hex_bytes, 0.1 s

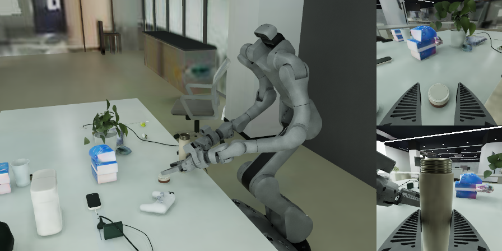R -25 826 1802, -77 20 -61, -62 0 78, 72. L -104 853 1686, -81 45 38, 42 0 91, 87. Camera 924, 0 34 94, 100 0 0

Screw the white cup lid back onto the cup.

800800800800800800BDF79780188880080080042C
